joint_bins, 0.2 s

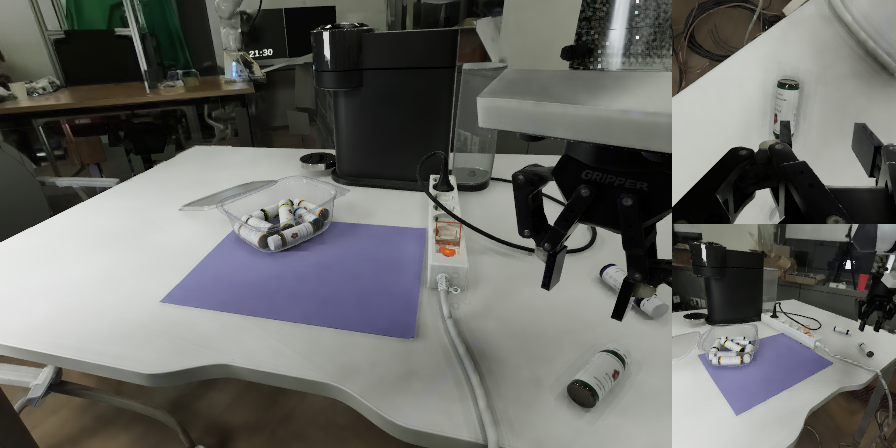R joints -26 20 -15 -135 12 154 -20, 375 -352 103, 0 -1 -100, 53 85 -1, 50. Camera 74 -239 306, 84 28 -46, 30 -95 -5

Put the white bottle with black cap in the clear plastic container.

124 135 130 132 131 131 125 143
